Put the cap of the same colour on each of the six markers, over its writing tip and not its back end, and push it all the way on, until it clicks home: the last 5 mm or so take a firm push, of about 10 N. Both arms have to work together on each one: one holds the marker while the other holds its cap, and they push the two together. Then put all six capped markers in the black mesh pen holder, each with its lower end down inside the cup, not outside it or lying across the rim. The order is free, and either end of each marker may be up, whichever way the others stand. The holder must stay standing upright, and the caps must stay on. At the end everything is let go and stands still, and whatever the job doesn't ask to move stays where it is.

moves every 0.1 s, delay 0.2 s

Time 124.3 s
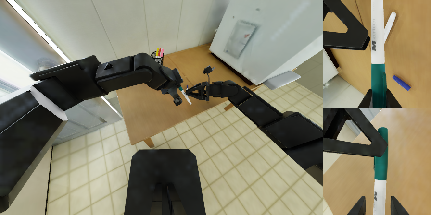C560 R533587323408536515532547582024e624568259 L523584333555570545424564494011e423539304

R532507561508495475506 L467464584517502517490
R529516566506493469500 L465468582515502517490
R522516569504493468500 L464467583516501517490
R521516565503493468500 L466463583517501517490
R523516560501495468500 L470463580516503516490
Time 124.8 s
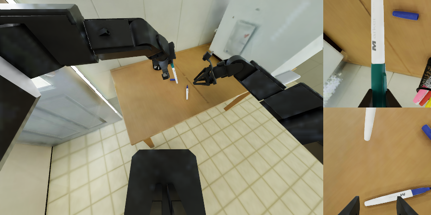C560 R547590348434574510532517593035e618555278 L511569368544569557411540520011e427513308

R523515554499496470500 L471461580516503516490
R517513539499498478500 L467468579516500515490
R512510526497501486500 L467473575516500514490
R510510511497501493500 L472496553511499510490
R507509503498503497500 L476513536508496505490
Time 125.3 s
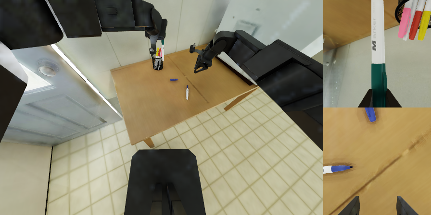C560 R554594371472596508524499597035e601541300 L501559401535564568408508539011e438503311

R505505500 L484536516504498503490
R503505499 L490553503
R503505499e500495501 L495546499
R503505499e501495501 L497531502
R505501499 L497514505
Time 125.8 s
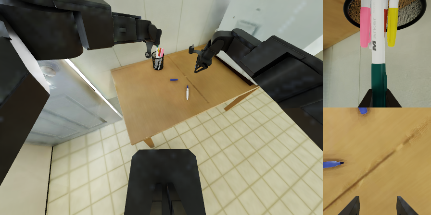C560 R555596372474596507526500597035e598539303 L495575408531562572408501538011e444511313

R504498501 L496508505
R502498501 L496502505501498500515
L497499505501498500515
L499497504501499500512
L499497504
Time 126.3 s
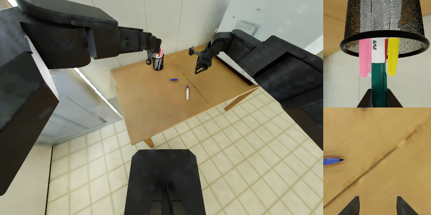C560 R556596372476597507526500596035e598538303 L495580408531561573407501538023e446516313

L498497504
L498497504
L499497503
L498494497
L496490491
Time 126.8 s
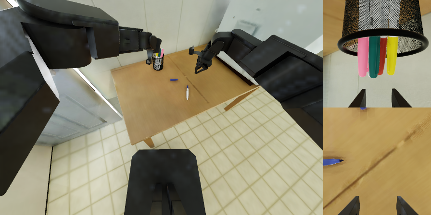C560 R556596372476597507527500596035e598538303 L495580408530561573407501537024e445515313

L500482480499502500500
L497471475498501500500
L510476466495500499507
L525492456492500499507e488488496
L541513445488502500505e500501500
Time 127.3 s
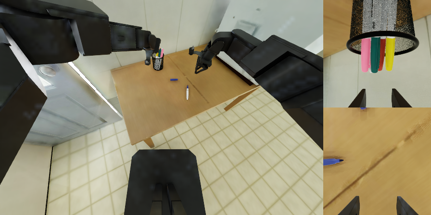C560 R556596372476597507527500596035e598538303 L492575400525564572405501532027e440512312

L549522440485502499500
L551531437483501499500
L553532436484501499500
R483501500e493497504 L550529438485501499500
R467501500e487500507 L547528439485501499500
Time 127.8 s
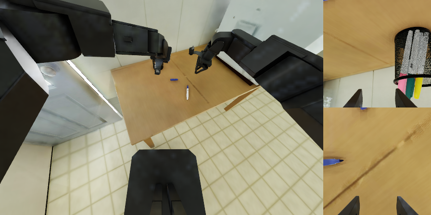C560 R556596372476597507527500596035e598538303 L508584377521579558404506526031e443511312

R449500498500497499500 L546528440484500499500
R431499498500496501500 L547528440484500499500
R438501496500495502500 L544526443485499499500
R457502495500496501500 L540525446486499499500
R483504496 L529518462490499499500
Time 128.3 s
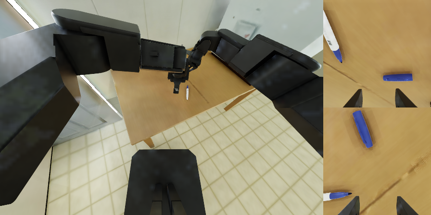C560 R535595373475596508528500596035e591538306 L531601346518593533402512518031e458522314

R493504497 L519511476493499499500
R495504497 L507503493497499500500
R496504497
R496504497e498498501
R496504497e498498501
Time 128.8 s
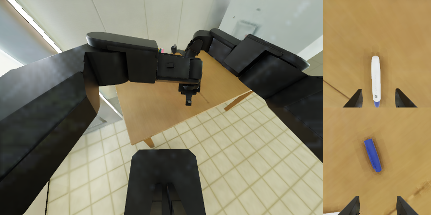C560 R532595373475596508528499596035e587539307 L540606334518596523402515516031e467529313

R497502498
R497499500
R498499500
hold
hold
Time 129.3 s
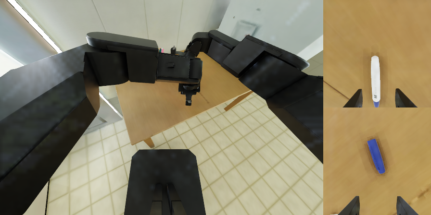C560 R532596372475597507527500596035e586538308 L540606334518596523402515516031e467530313

L503509503
L508519505
L507522504
L503523501
L499517503
L498513503
L500511501501499500500
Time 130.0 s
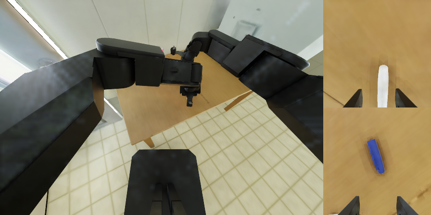C560 R532596372475597507527500596035e586538308 L543613337519596522402516515031e471533312

L501511500
L502508498
L501504499
L501504499
L501504499
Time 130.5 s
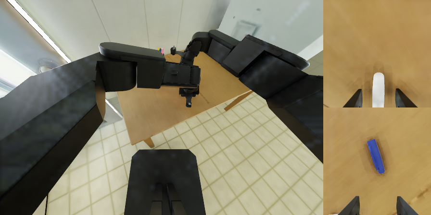C560 R532596372475597507527500596035e586538308 L543615338519596523402516514031e471535312

L501504499
L500504499500501500474
L500504499500501500474
L500504499500500500488
L500503498
L500503498
L500503498
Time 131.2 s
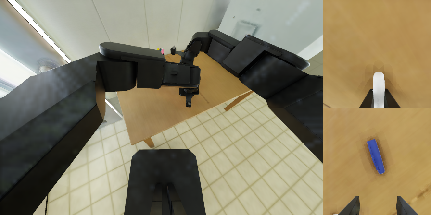C560 R532596372475597507527500596035e586538308 L543615338519595523402516515009e471535312

L499503498
L499503498
L500503498
L500503498
L500503498
L499503498
L500503498
L500503498
L498495496
L497486495
L494473491494498496500
L492461490489497492500
R492512500 L482454497483492487500
R485524500 L478452498478489484500
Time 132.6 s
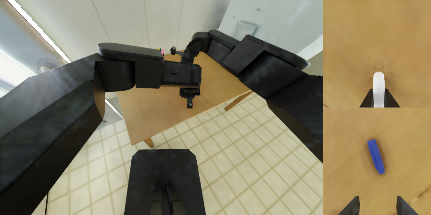C560 R532596372475597507527500596035e585539308 L542611332522597513403520510009e465534312

R485530498 L476453496476488482500
R491532497497502499500 L476453493475488480500
R502525497497502498500 L476453491475489478500
R508516497498502498500 L474457488475490478500
R509509499 L472458485476491476500
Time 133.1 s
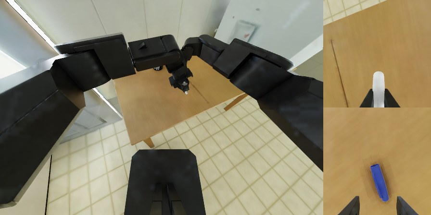C560 R523602373473596508525499597035e580540309 L532591328549585479413545477009e443534311

R508509498 L471454486477492474500
R507509498 L469454486479492474500
R507509498 L470454487482492474500
R506507498 L477467489489495479500
R505504500 L483480494494497485500
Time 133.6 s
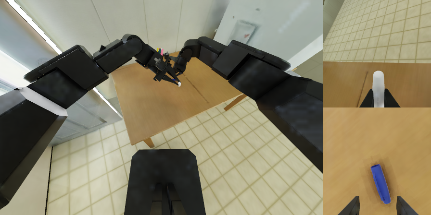C560 R523604372474596507526500597035e579541309 L518566319585532459448558437009e418545300

R505502501 L493490498497499492500
R504501501 L498498501
R503501501 L499498502
R502501500 L499497501
L498497501
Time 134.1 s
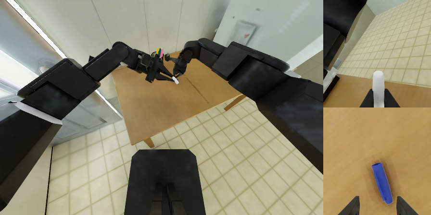C560 R524605372474596507526500597035e579542309 L515563318590518460458560432009e412551294

L497497501
L498497501
L498497501
L499497500
L499498500
L499498500
L499498501
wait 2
R502506504500498499500
R503512508500496498500
R502512506498499497500
R495505501
R494506502
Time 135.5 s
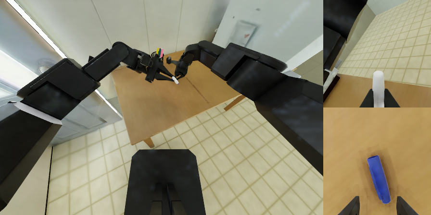C560 R527611372476597506524501597035e577542309 L515563318590518460458560432009e412551294

R493511501
R494511502
R493509501
R494507502
R496505504500500501500
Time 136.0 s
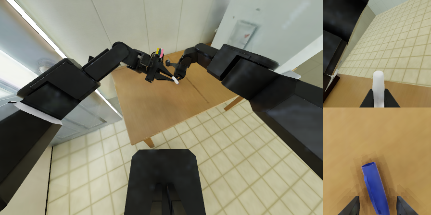C560 R526615373476597506524500597035e573541310 L515563318590518460458560432009e412551294

R496503503
R497503501
R497504500
R497504500
R497503500
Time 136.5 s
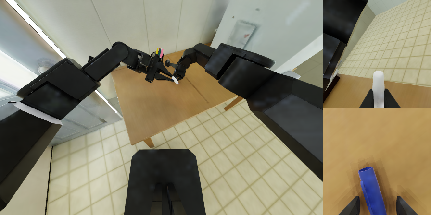C560 R525616374474596506523501597034e569540311 L515563318590518460458560432009e411551294

R497504500500500498473
R497503500500500498473
R497503499500499499486
R497503498
R498503498
R498503498
